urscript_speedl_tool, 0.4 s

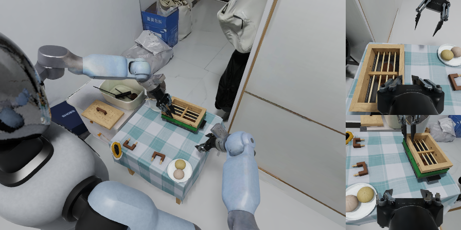R 133 893 548, -36 78 52, 70 -14 70, 75. L -2 878 702, 51 82 -27, -47 0 -88, 25. Camera 1001, 0 78 62, 100 0 0

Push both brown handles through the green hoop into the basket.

speedl(in_tool([0.060, -0.044, -0.006, 0.06, -0.22, -0.67]), a=5) # right
rq_move(68) # right
speedl(in_tool([-0.077, 0.111, -0.049, 0.00, 0.06, 0.01]), a=5) # left
rq_move(191) # left
